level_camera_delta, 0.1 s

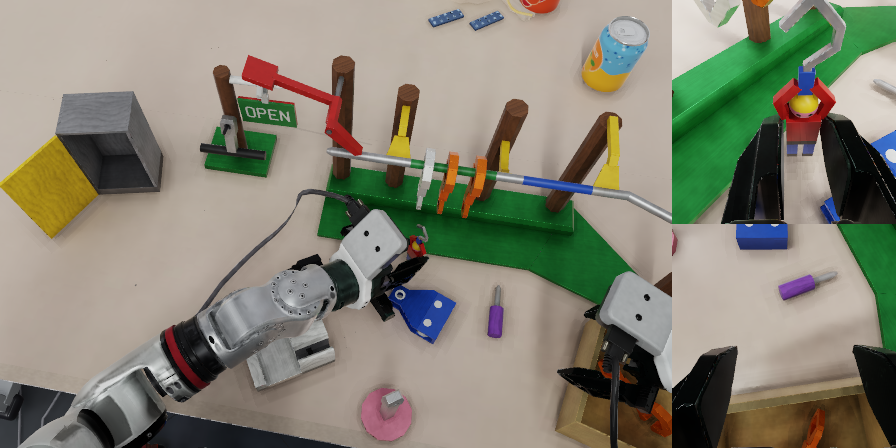R 245 576 164, -54 76 35, 54 -1 84, 66. L 91 614 281, 80 36 49, 53 -2 -85, 19. Camera 662, 0 89 46, 100 0 0

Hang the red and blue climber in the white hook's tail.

R500500500500500500501 L505492501503501498486
